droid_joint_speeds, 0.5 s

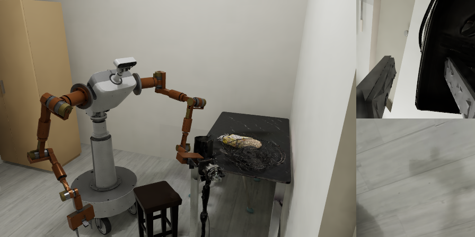R joints 116 -89 -68 -78 11 52 -8, 392 -428 -340, 12 0 -99, 1 -100 0, 84. L joints -45 78 76 -88 19 88 -1, 891 95 92, 91 -41 3, 40 88 -25, 32. Base. Camera 1727 -1077 920, -61 72 -34, 76 65 0

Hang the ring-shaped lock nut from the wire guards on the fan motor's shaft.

[0.00, 0.00, 0.00, 0.00, 0.00, 0.00, 0.00, 0.00, -0.09, -0.04, -0.02, -0.24, -0.01, 0.17, 0.08, 0.62, 0.000, 0.000, 0.000]
